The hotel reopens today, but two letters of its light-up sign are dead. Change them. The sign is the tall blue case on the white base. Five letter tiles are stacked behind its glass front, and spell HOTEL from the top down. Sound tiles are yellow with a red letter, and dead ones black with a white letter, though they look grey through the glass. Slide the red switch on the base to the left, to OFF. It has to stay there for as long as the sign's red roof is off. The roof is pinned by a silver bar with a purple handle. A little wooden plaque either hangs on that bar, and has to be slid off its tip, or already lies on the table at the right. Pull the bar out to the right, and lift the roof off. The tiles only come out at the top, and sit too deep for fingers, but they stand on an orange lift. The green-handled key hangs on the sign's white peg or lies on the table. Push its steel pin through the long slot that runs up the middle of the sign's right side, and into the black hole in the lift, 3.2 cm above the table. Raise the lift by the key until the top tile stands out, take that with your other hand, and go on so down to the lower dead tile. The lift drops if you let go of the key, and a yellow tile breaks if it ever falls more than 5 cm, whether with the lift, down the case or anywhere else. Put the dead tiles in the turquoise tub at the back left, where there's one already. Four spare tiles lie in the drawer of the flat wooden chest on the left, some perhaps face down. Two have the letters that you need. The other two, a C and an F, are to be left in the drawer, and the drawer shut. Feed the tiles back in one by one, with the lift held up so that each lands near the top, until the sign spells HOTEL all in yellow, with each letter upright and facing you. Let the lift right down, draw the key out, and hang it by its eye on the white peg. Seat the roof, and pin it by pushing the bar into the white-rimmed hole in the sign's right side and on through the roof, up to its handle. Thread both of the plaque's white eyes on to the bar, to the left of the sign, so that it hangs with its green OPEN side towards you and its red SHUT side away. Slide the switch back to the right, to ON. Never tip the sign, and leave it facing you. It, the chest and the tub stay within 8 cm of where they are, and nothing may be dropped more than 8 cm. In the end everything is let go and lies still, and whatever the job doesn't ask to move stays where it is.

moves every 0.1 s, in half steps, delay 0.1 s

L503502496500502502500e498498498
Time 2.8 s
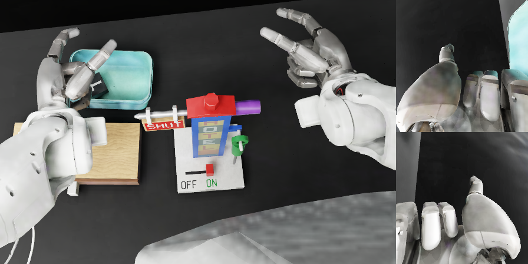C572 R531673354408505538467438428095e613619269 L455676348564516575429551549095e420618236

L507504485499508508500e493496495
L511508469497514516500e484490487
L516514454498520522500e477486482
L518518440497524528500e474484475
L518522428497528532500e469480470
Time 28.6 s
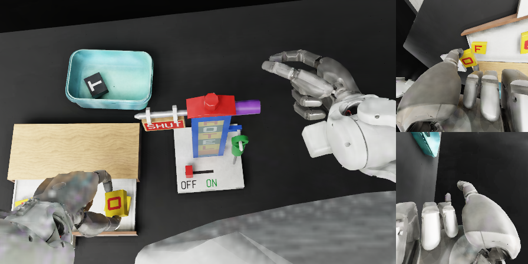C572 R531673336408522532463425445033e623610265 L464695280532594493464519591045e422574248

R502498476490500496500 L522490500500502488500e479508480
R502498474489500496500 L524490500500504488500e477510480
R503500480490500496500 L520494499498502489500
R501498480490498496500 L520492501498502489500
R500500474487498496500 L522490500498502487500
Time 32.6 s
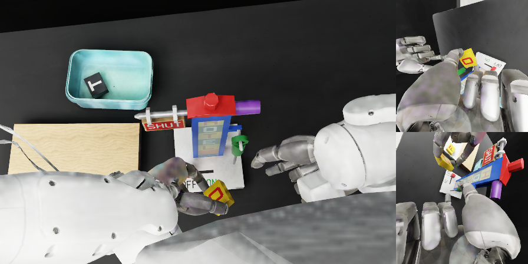C572 R527672290420559488440421512033e615579275 L507677280564575481448560561045e431572254

R493496495498500498500 L510496500498496500500
R495500491496498497500 L508496499496496501500e519486509
R495500491 L508498499496496501500e523482510
R497500493496500499500e474470508 L508496501
R497500493e468462509 L506496501498498500500
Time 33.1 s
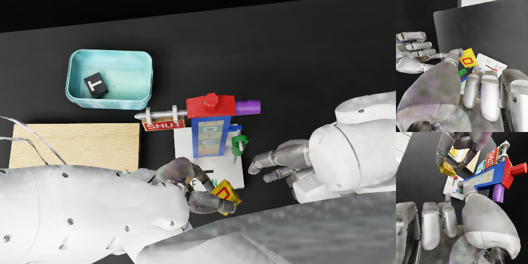C572 R525672288421559486439422515033e610574277 L509677280564575481446561558045e434570256

R496496497498498500500 L506498501
R497498493 L506498501498498500500
R497500493496500497500 L506498499e519486507
R497500493e469472505 L506498499498498500500e521484508
R497500495496500499500e465466504 L508496501498498500500
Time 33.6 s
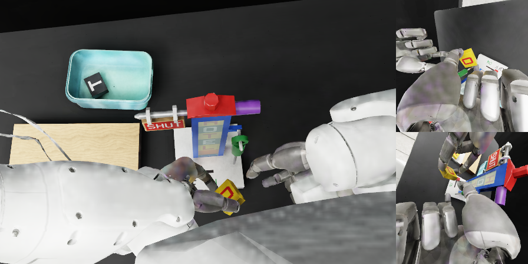C572 R525671287421560484438423517033e605569278 L511676280565574481445563556045e436569257

R496498497 L506498501
hold
R499500496498500498500e482484501
R497500495e475480502 Le511490504
R497498495498498500500 Le513488504
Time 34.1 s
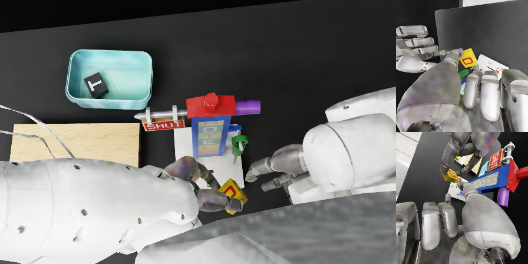C572 R524671286422560483437424518033e600564279 L512676280565574481445563554045e437568257

R499498496
hold
Re490492500
Re490492500
hold
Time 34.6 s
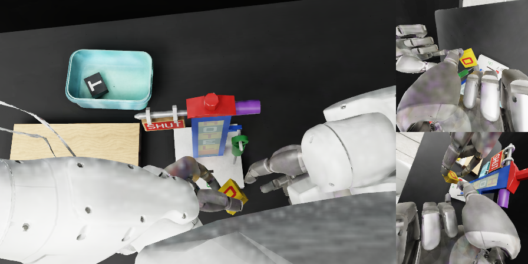C572 R524671285422560482437424518033e598562279 L512676280565574481445563555045e438567258

hold
hold
hold
hold
hold
hold
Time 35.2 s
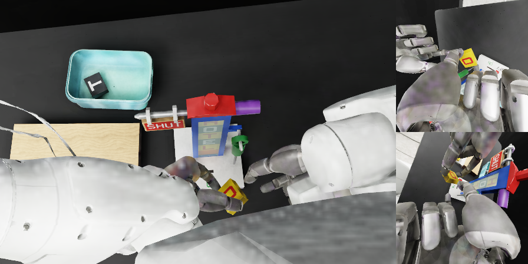C572 R524671285422560482437424518033e596563280 L512676280565574481445563555045e439567258

R482514497e482514511
R445538489502498498500e451540528
R438544481e444548531
R468524484e471526515
R493506495
hold
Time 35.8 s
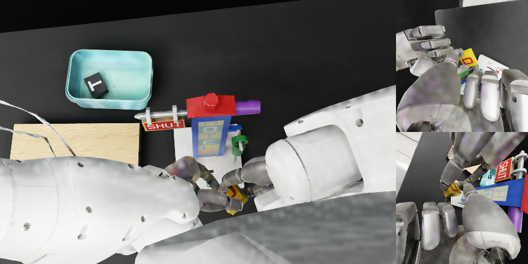C572 R514677283423561482437424517033e590569284 L512676280565574481445563555045e439567258

hold
hold
R500502500502500500476
R500500500502500500476
R500500500500500500491
hold
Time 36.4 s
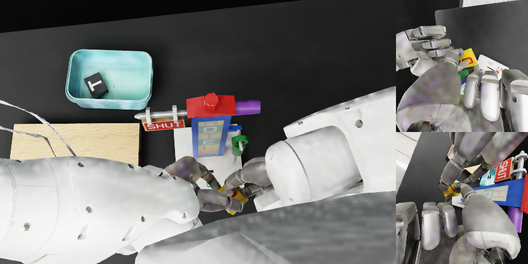C572 R515677283423561482437424516014e590569284 L512675280565573481445563555045e439567258

hold
hold
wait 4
L500500500498498500521
L500500500498498500521
L502500500500500500511
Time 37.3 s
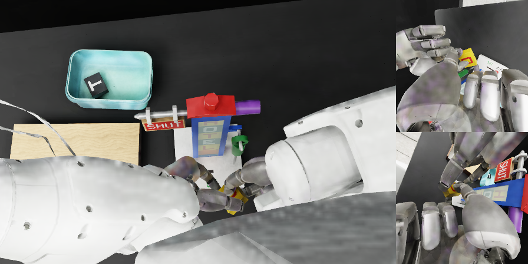C572 R514677283423561482437424516013e590569284 L512676280565574481444563554059e438567258

hold
hold
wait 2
L485482504
L472466509
L465460512
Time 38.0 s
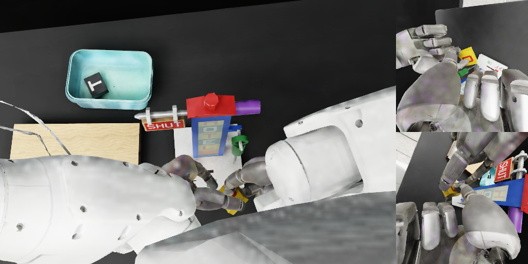C572 R514677283423561482437424516013e590569284 L508671281565573480445563554060e436564255

L466460510
L481476507
L493494503
hold
hold
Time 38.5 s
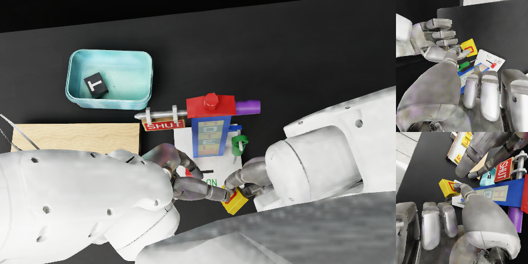C572 R514677283423561482437424516013e591570284 L505667283565574481444563554060e433559251

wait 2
R504506499509490510500
R509514497517480519500
R509516495519478521500
R509516495519478521500
R509516495518476523500
R509516495520476524500
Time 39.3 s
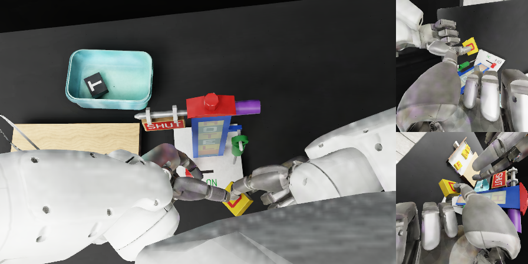C572 R516681282416548475453412489013e594573284 L505667283565574481444563554060e433559251

R511518498521478522500
R511518498519478521500
R509516495518478523500
R509516495518478523500
R511518496519476521500
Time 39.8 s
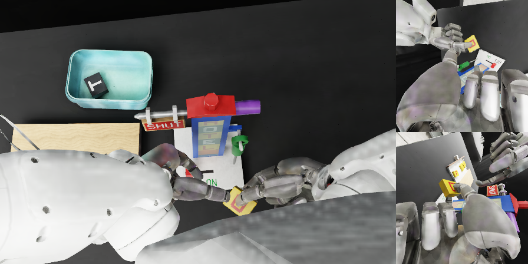C572 R519686281414534463481410462013e597581284 L505667283565574481444563554060e433559251

R509518497519476521500
R509518497519478521500
R509518495519478521500
R509518495522480514500
R509518495526484504500e515526494
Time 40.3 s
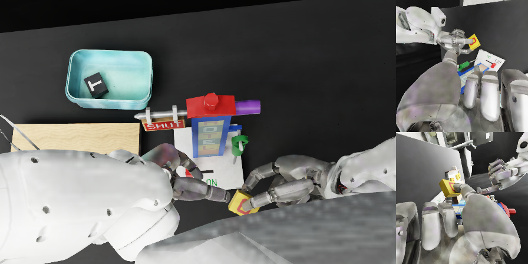C572 R521690281417528452504417445013e597587284 L505667283565574481444563554060e433559251

R509518495530490493500e521514494
R513518498531496485500
R509516497533496483500
R507516497535496484500
R507516495533494483500e496504501
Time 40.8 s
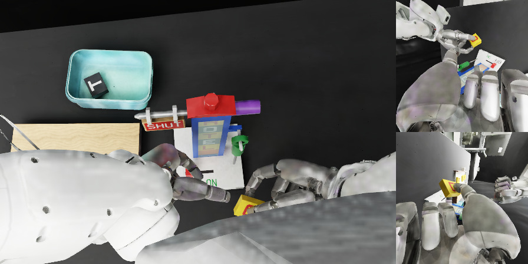C572 R523694280425551459500437422013e597589284 L505667283565574481444563554060e433559251

R507514497531494483500e496506501
R506510499518498491500
R505508497517498493500
R506512499524498488500
R505512497520498489500
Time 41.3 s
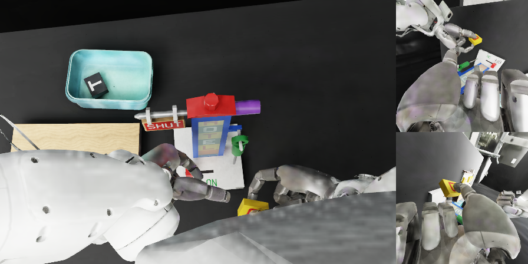C572 R525697280433568471497457410013e596591285 L505667283565574481444563554060e433559251

R505510497518496491500
R505510497518496491500
R505508497518498491500
R510510502515502492500e580546469
R510510502514502492500e553538475
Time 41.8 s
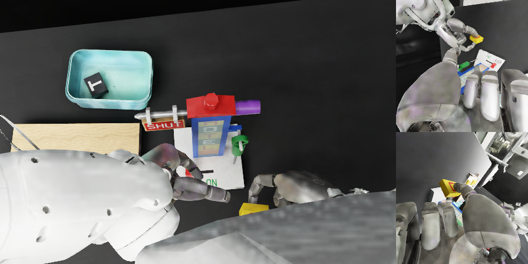C572 R525699279439577480498474404013e600596283 L505667283565574481444563554060e433559251

R508508499512502492500
R506506499511500494500
R504506499511500494500e518522487
R504508499511500494500
R505508497509500495500
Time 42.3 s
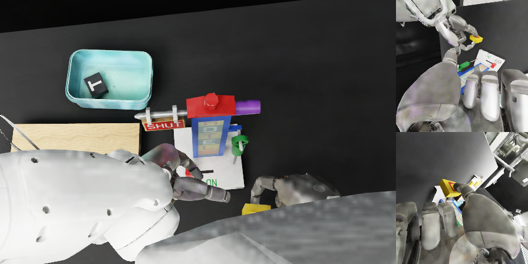C572 R526701279444582489497485401013e607602279 L505667283565574481444563554060e433559251

R504506499509498495500
R506506501511500494500
R506506503509498495500e500508498
R504506501
hold
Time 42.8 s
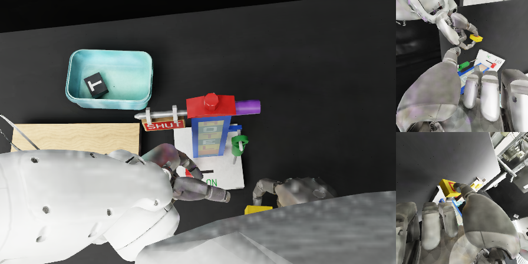C572 R527702279447584494499492400013e607605278 L505667283565574481444563554060e433559251

hold
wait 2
R500512498504500499500
R500524498504496499500
R502516498
R500504498
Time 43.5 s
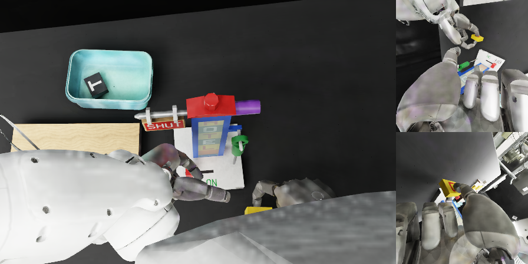C572 R528705279447585495500494400013e607607278 L505667283565574481444563554060e433559251

hold
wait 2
R500512500502502498500
R502524500
R500518498500500498500
R500506498
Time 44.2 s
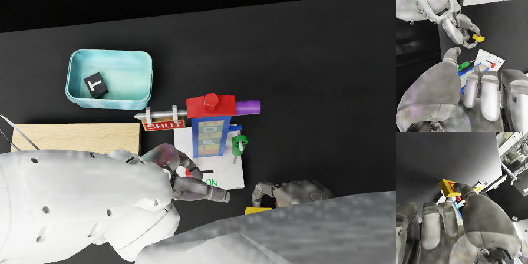C572 R528708279448585495500494400013e606610277 L505667283565574481444563554060e433559251

hold
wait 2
R500512498504502499500
R500524498502500500500
R501516496
R498504498
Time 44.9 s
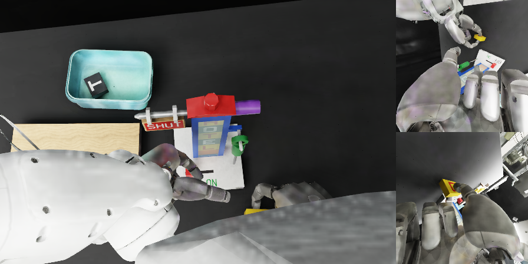C572 R528711279448585496500495400013e606612276 L505667283565574481444563554060e433559251

R500500498
hold
hold
R498502500500498500521
R498502500500498500521
R500502500500500500512
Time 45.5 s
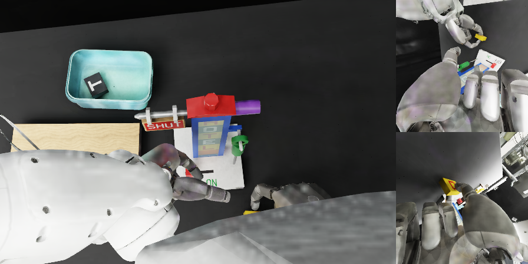C572 R528712279448585496501495400027e606613276 L505667283565574481444563554060e433559251

hold
hold
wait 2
R506478501
R506478501
R504492503
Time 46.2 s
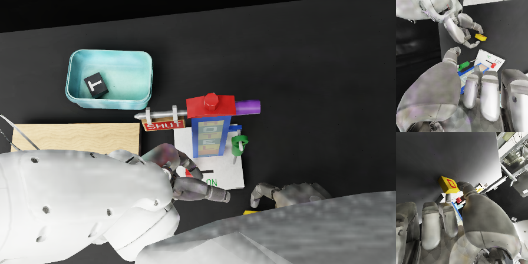C572 R528709279448585496501495400029e607611276 L505667283565574481444563554060e433559251

hold
hold
hold
hold
hold
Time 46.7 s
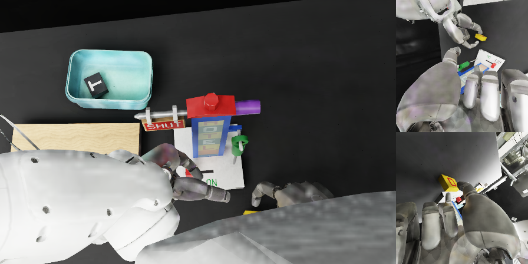C572 R529709278448585496501495400029e609609276 L505667283565574481444563554060e433559251

R504484501498488498500
R510466502494478497500
R511458506494476497500e554458483
R511460506496476497500e550462478
R510478504498486498500
R504494503
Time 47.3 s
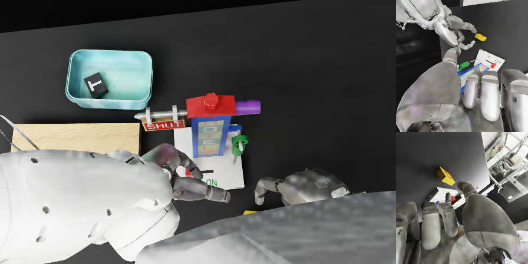C572 R531701279452586483520491402029e616602274 L505667283565574481444563554060e433559251

hold
hold
L471514501505502505500e497498495
L415536500512508514500e490492488
L405538496511510516500e488490488
L454518496505506509500e495496493
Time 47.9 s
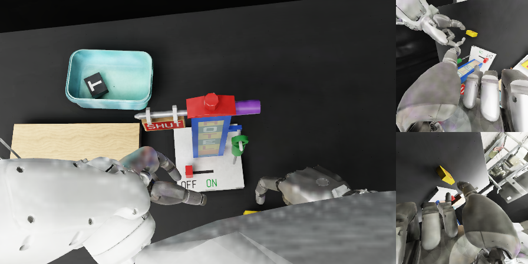C572 R531701279453586482520491402029e616601274 L491673282558580482442555560060e432558250

L492502499
hold
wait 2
L497502504502500500500e496504499
L490504512506500499500e489510496
L480508523510502500500e479516492
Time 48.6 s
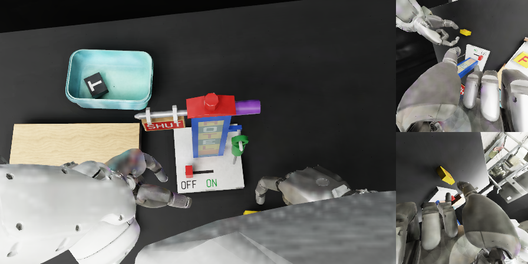C572 R531701279453586482520491402029e616601274 L489674283557580484443553562060e430560249

L466512531514504500500e469524489
L453518537516506503500e462530483
L441524539519506505500e457536478
L427530534521506508500e454542472
L414534528521506510500e451544465
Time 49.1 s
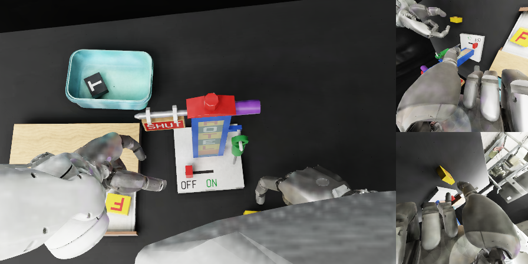C572 R531701279453586482520491402029e616601274 L476679293553585494445539574060e421567244

L401540520520506514500e452544459
L391548508517506517500e453546455
L385552495515506519500e456544450
L384552480513508520500e460540449
L384552468508508522500e466536448
